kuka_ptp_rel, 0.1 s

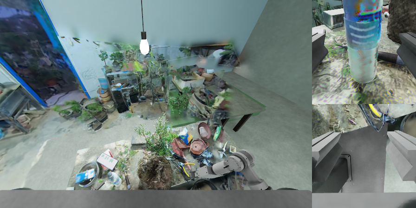R joints 83 -89 -91 -114 19 95 23, 291 -261 173, 8 21 -97, 0 -98 -21, 49. L joints 109 92 -39 -23 -29 -82 13, 250 318 104, 78 -60 -17, -61 -79 0, 73. Torso joints 57. Base. Camera 105 0 994, 73 0 -68, 0 -100 0

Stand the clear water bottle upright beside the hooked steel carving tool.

R: GRIP(50.7)
L: PTP_REL {A1 2.04, A2 -1.22, A3 -0.17, A4 -2.34, A5 0.45, A6 -0.29, A7 0.52}
L: GRIP(74.2)
